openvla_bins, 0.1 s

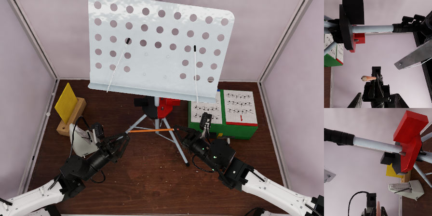R 51 71 866, -71 -57 41, 18 42 89, 6. L -128 103 866, 75 -64 18, -12 -39 -91, 39. Camera 1113, 1 -53 -85

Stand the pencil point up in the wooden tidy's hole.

128 128 128 128 128 128 0 128 128 128 128 128 128 107
